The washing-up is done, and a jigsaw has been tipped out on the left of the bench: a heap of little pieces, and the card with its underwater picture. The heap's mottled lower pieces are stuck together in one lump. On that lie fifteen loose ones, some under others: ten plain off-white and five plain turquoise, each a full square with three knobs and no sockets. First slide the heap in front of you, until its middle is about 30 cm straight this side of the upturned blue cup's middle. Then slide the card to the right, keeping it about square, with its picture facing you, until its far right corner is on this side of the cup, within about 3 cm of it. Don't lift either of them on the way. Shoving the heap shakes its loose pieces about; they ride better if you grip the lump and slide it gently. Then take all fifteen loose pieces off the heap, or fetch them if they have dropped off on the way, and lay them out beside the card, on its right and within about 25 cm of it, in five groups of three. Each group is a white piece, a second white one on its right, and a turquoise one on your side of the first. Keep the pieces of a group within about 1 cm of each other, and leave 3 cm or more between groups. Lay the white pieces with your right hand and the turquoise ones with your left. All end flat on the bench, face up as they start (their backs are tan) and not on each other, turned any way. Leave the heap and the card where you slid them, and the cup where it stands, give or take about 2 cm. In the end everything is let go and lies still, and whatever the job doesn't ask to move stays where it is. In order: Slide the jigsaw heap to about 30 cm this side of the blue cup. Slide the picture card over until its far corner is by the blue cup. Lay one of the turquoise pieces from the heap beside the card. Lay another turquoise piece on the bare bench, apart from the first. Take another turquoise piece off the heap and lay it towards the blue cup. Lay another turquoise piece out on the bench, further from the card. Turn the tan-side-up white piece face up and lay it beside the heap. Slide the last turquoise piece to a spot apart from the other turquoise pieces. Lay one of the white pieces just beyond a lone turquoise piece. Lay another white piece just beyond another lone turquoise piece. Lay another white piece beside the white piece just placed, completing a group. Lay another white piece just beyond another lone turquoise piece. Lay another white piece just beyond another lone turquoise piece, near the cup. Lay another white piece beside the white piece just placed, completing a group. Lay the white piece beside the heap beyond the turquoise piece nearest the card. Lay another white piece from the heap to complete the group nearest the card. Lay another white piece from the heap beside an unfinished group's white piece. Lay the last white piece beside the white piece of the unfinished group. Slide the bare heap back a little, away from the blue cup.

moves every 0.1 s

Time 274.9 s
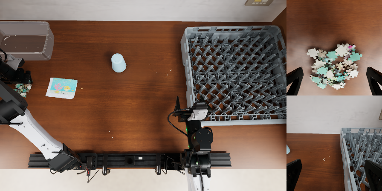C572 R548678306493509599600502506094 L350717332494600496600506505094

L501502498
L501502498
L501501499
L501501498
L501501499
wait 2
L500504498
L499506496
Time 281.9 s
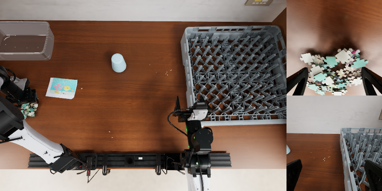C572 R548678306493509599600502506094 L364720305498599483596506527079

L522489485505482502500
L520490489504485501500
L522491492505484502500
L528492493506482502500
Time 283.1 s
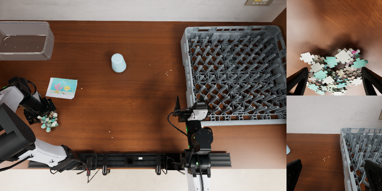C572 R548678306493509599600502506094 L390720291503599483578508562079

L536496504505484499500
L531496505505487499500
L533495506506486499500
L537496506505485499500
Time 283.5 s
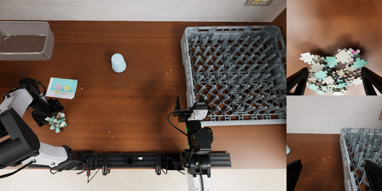C572 R548678306493509599600502506094 L400720290504599484572508569079

L532496505505488498500
L533496507505489498500
L538497507504490498500
L533497506504492498500
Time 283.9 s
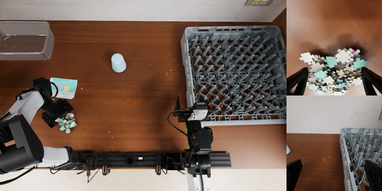C572 R548678306493509599600502506094 L411720290505599485568508573079

L535497506504492497500
L538497506504493497500
L534496506504494497500
L536496505504494497500
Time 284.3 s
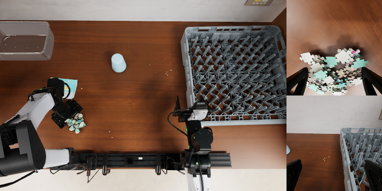C572 R548678306493509599600502506094 L421720289505599486566507575079

L540496505503494497500
L534497504503495497500
L536497504503494496500
L540497503502494496500
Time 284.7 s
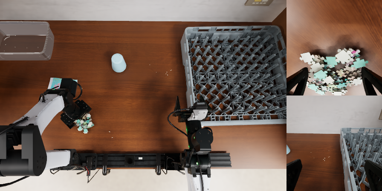C572 R548678306493509599600502506094 L431720289505599486566507574079

L535496503502494496500
L536497506501493496500
L540498508501494496500
L537498509501495496500
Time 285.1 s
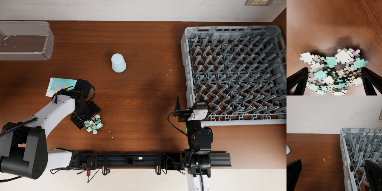C572 R548678306493509599600502506094 L442720288506599486566507574079

L540497509501494496500
L544494511502494496500
L538494512502495496500
L537494510501494496500
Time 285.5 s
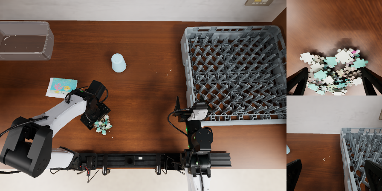C572 R548678306493509599600502506094 L452721288506599486566507575079

L538494509501494496500
L532494509502495496500
L530494509503495497500
L529495508504495499500
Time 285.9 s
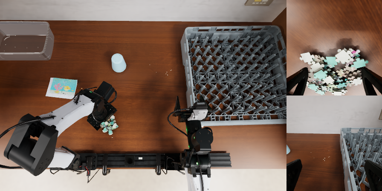C572 R548678306493509599600502506094 L458721288506599486565507576079

L527495509504496499500
L523496509504495500500
L520496510504496500500
L518496510504496500500
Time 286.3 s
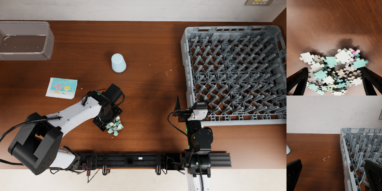C572 R548678306493509599600502506094 L465721287505599488564506576079

L516496510503497500500
L514496510503497500500
L511498508502498500500
L507498505
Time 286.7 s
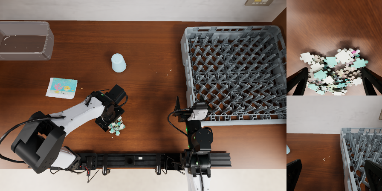C572 R548678306493509599600502506094 L466721287503599489563507577079

L505499503501498499500
L504500501
L504500501
L503500500
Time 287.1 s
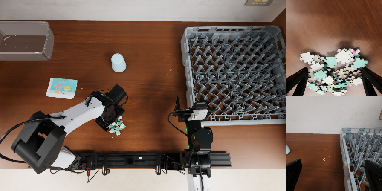C572 R548678306493509599600502506094 L467721287503599490563506577079

L503500500
L503500500
L503500500
L503500500
L502500499
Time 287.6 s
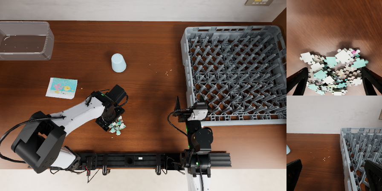C572 R548678306493509599600502506094 L467721288503599490563506578079

L502500499
hold
hold
hold
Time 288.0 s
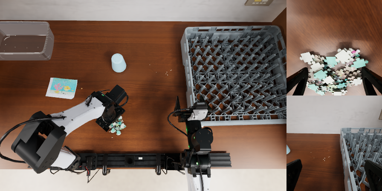C572 R548678306493509599600502506094 L467721288503599490562506578079

hold
hold
L501500500
L500501500
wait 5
L500501500499500501515
L500501500499500501515
L500501500499500501509
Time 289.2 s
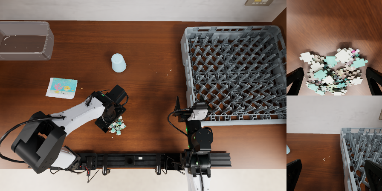C572 R548678306493509599600502506094 L467721288504599490562505578093

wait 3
L501500501500500500500
L502498503
L505493507503500498500
L507487512505500497500
L507479513504500497500
L506470513504500497500
L502470514505499497500
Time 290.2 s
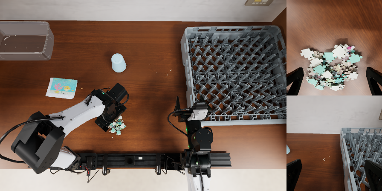C572 R548678306493509599600502506094 L468718288503599490562506578093

L498473514506497497500
L484478518506494497500
L471481522505492498500
L475484519505494498500
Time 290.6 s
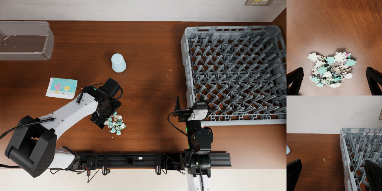C572 R548678306493509599600502506094 L463715292505600492556504583093

L473486518505497499500
L468487518505498499500
L460488520504497500500
L459488519504498501500
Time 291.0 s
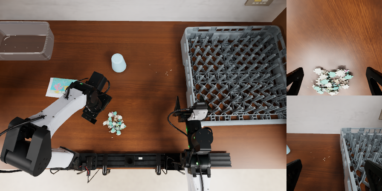C572 R548678306493509599600502506094 L452714297506600493548503587093

L459488520505498501500
L459488522505498501500
L457487524505498502500
L456488524505499502500
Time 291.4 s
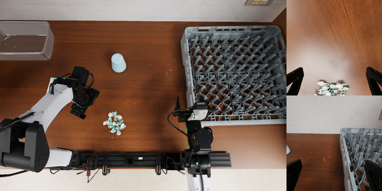C572 R548678306493509599600502506094 L439712303508600495541501591093

L456490522504499503500
L455492520503499503500
L455491521503498503500
L455491520502498503500
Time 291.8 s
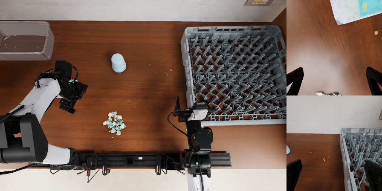C572 R548678306493509599600502506094 L426712309507600497535500594093

L455491520502498503500
L454491520502498504500
L454492520502498504500
L453492519502497504500
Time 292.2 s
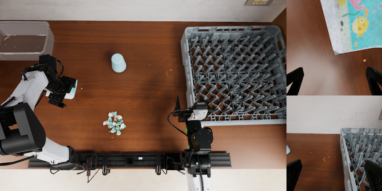C572 R548678306493509599600502506094 L413711316507600498529500596093

L452492518502497504500
L453491518502497504500
L453491518502497504500
L452491518502497503500
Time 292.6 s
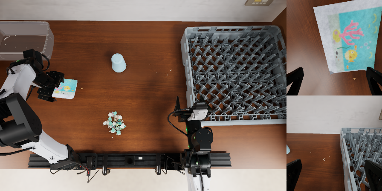C572 R548678306493509599600502506094 L400710322506600500523499597093

L452492517501496503500
L455495515501496504500
L461497513501497504500
L467497510501498503500
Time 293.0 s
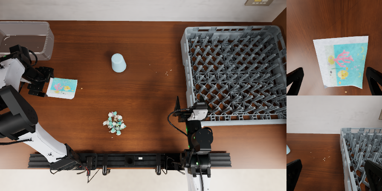C572 R548678306493509599600502506094 L388711327505600500516499599093

L470497508501498503500
L474496507501499503500
L481495504
L485497503500500503500
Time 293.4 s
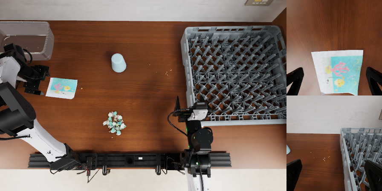C572 R548678306493509599600502506094 L384712330504600501514498599093

L486499502
L486501502500499503500
L485502502500499503500
L485502502501498503500
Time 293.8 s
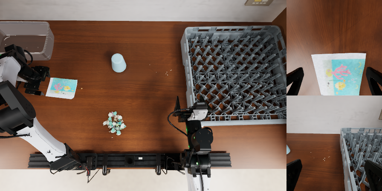C572 R548678306493509599600502506094 L383714329505600499514500599093

L484502504501498503500
L485499504501498504500
L487497503501499503500
L487494504502499504500
